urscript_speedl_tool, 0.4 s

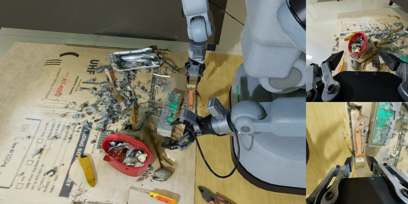R 193 1005 1064, 0 100 0, -99 0 13, 40. L 53 865 647, -78 59 20, 26 1 97, 101. Camera 1091, 0 73 68, 100 0 0

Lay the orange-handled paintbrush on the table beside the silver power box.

speedl(in_tool([-0.001, -0.001, -0.034, 0.00, 0.00, 0.00]), a=5) # right
rq_move(154) # right
speedl(in_tool([0.000, 0.000, 0.000, 0.00, 0.00, 0.00]), a=5) # left
rq_move(0) # left
